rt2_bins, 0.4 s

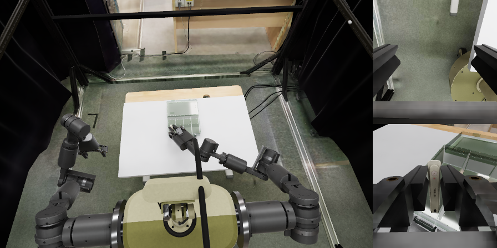R 565 24 56, 77 42 -48, 47 -88 -1, 14. L 399 429 108, -3 1 -100, 4 -100 -2, 78. Camera -94 -11 1224, 50 -4 -86, -7 -100 0

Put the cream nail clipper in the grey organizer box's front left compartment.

0 128 128 127 128 126 128 159 128 128 128 128 128 128 0
